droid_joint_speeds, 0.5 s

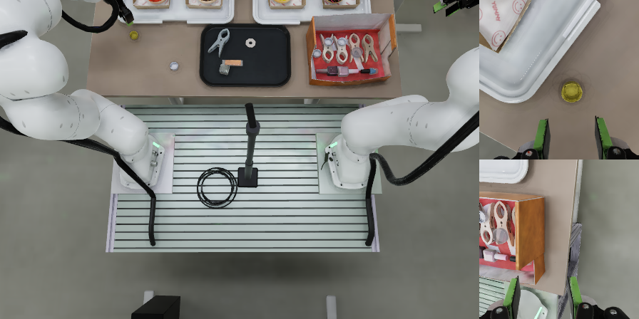R joints 17 -25 -50 -124 1 98 -30, 366 -621 235, 0 38 -93, 3 -93 -38, 51. L joints -31 -21 33 -144 14 127 42, 431 432 103, 0 0 -100, -76 -65 0, 48. Camera -315 8 1108, 22 1 -98, 1 -100 -1

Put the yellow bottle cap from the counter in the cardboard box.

[0.00, 0.00, 0.00, 0.00, 0.00, 0.00, 0.00, 0.42, -0.02, 0.19, 0.07, -0.13, -0.05, 0.30, 0.05, 0.46]
